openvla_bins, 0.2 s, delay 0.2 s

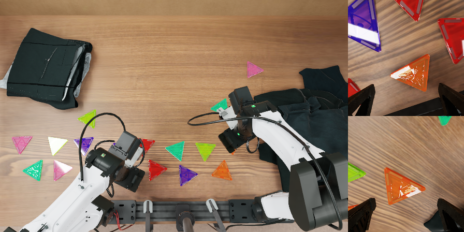R 213 78 878, 1 33 94, 85 -50 17, 84. L -159 191 837, 0 31 95, 90 41 -14, 85. Camera 899, 0 -32 -95

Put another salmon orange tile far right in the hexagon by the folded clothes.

128 129 132 128 128 128 236 128 131 132 126 126 127 237
